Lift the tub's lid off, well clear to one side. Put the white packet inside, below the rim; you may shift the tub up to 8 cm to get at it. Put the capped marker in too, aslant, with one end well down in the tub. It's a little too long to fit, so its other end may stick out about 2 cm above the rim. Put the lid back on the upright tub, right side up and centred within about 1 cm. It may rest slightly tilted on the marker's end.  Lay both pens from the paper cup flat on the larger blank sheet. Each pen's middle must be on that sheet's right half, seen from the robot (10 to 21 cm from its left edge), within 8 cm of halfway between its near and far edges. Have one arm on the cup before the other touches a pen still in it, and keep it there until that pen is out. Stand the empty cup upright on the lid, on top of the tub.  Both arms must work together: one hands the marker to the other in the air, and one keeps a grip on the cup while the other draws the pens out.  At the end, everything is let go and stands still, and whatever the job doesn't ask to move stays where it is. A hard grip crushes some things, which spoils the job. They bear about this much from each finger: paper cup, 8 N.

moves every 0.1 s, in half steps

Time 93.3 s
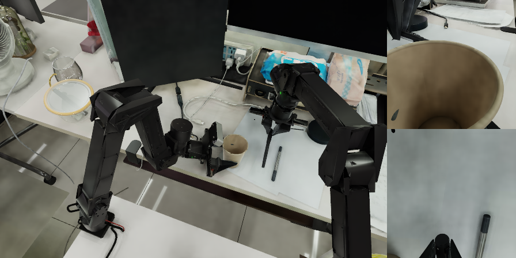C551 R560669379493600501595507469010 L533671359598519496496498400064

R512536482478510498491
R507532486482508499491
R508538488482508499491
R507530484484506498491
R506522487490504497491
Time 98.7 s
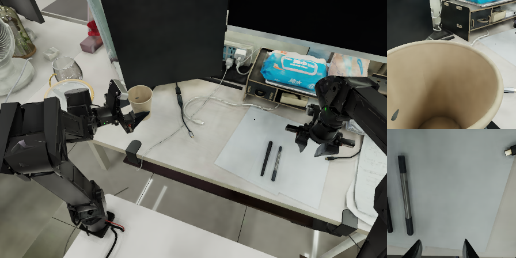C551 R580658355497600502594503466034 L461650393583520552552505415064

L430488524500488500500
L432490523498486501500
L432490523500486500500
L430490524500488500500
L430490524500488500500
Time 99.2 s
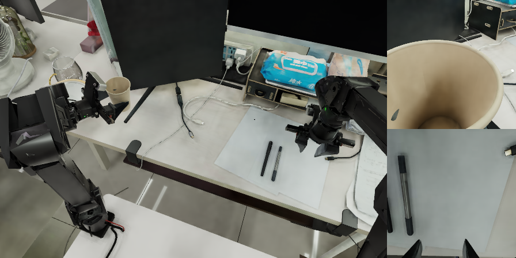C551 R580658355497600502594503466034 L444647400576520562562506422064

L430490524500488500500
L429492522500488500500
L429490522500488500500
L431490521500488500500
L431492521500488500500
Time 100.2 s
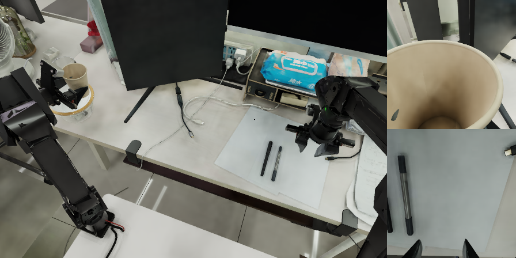C551 R580658355497600502594503466034 L411643411560521577577510437064

L433490520500488500500
L456492513500492500500
L465506510499494498500
L467518509499494498500
L469516508499494498500
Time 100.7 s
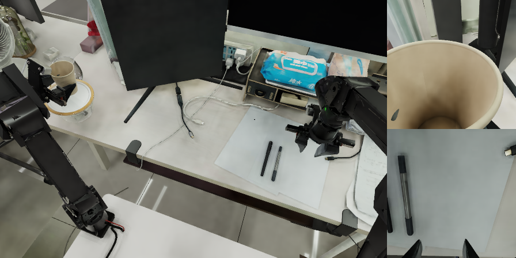C551 R580658355497600502594503466034 L400644415555520581581510443064

L483516505
L491518504
L494518500
L496514500
L497514499
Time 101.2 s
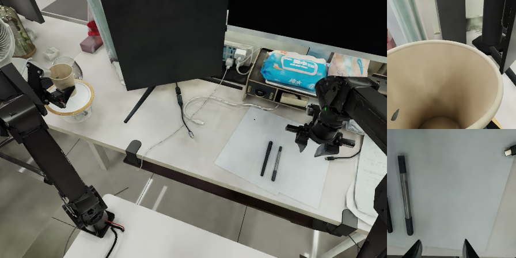C551 R580658355497600502594503466034 L398647416554520582582511444064

L497516499
L499518498
L499518498
L497512499
L498508501
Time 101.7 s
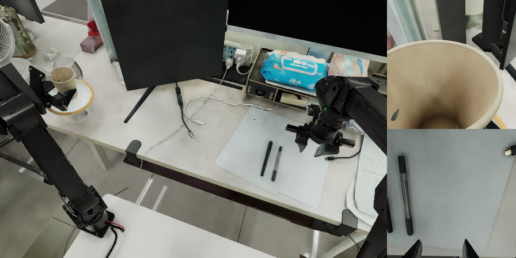C551 R580658355497600502594503466034 L398650416554520582582511444064

hold
hold
hold
L499502498497498499524
L499502498497498499524
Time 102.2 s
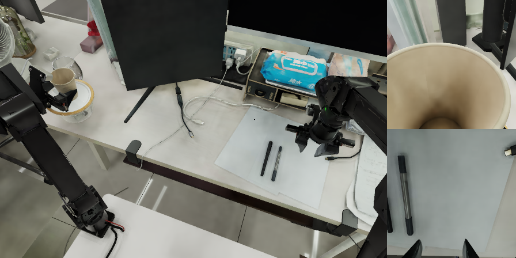C551 R580658355497600502594503466034 L398650416554520582582510444079

L499502498498498501515
hold
hold
hold
hold
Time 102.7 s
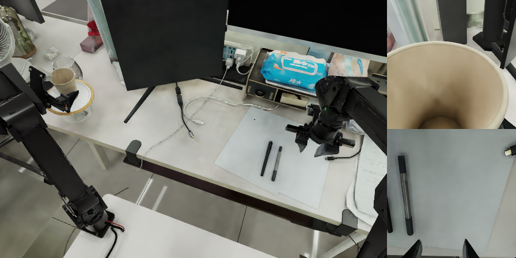C551 R580658355497600502594503466034 L398651416553520582583510444087

L488494481
L478492468
L478488461
L492490475
L496490480504506499500
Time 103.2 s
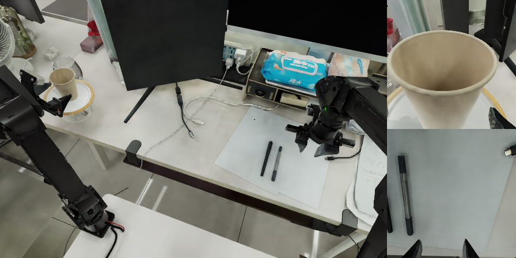C551 R580658355497600502594503466034 L394650410552521583584509446087

L494490481
L494490479
L497492482
L499490486
L497488486
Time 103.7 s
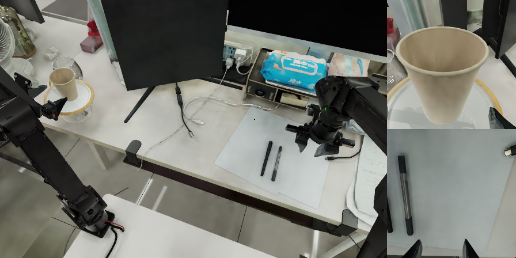C551 R580658355497600502594503466034 L392649406552521583583509445087

L497488486
L497490486
L501492491
L503492497
L504494500
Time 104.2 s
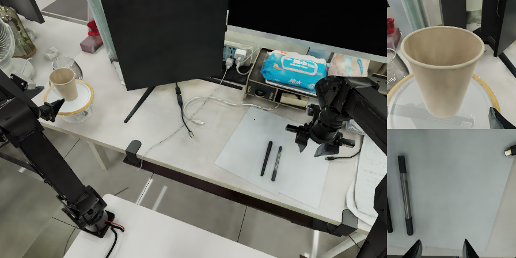C551 R580658355497600502594503466034 L391648404552521583583509445087

L503494501
L503494501
L504494500
L502496499
hold
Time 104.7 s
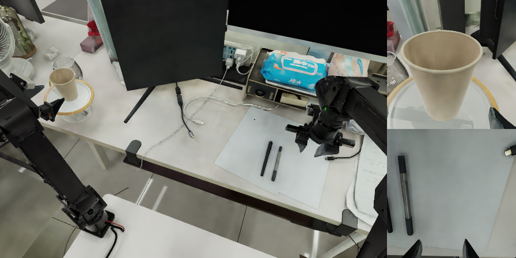C551 R580658355497600502594503466034 L391647404553520582583510444087

hold
hold
hold
hold
hold
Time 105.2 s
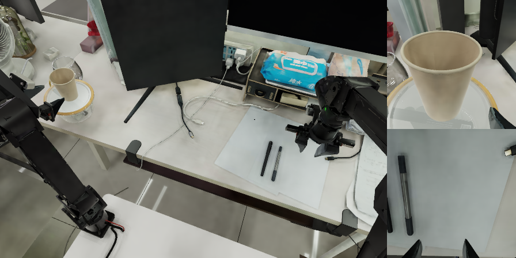C551 R580658355497600502594503466034 L391647404553520582582510444087

hold
hold
hold
hold
hold
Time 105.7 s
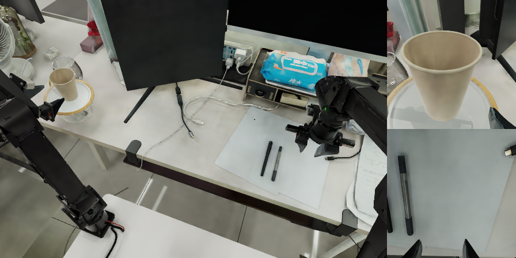C551 R580658355497600502594503466034 L391647404553520582582510444087

hold
hold
hold
hold
hold
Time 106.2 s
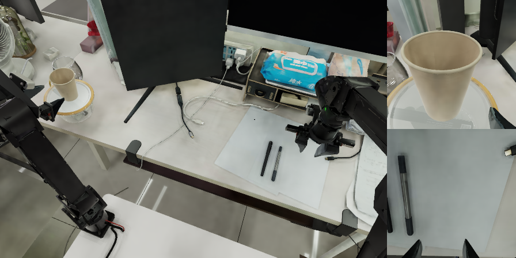C551 R580658355497600502594503466034 L391647404553520582582510444087

done
